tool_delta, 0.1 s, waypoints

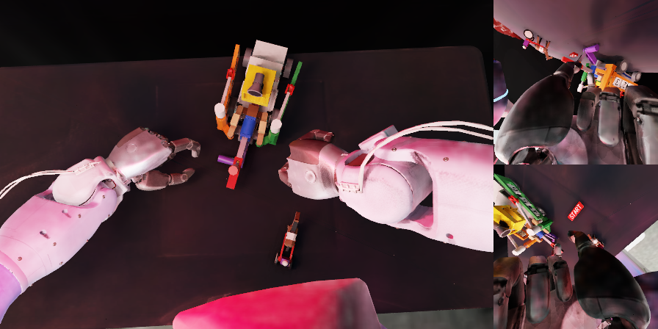R 112 733 153, 11 90 43, 97 1 -26, 28, tips -52 -70 199, -47 -106 199, -28 -75 101, -8 -76 93, 11 -84 84. L -110 859 184, 67 74 4, 25 -28 93, 23, tips -47 79 194, -45 110 193, -28 79 97, -7 80 91, 12 87 82. Camera 946, 0 98 20, 100 0 0

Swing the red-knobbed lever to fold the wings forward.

R501505496501500500502t500500500i500500500 L500500499501500500502t500501500i500499500m500500500r500500500
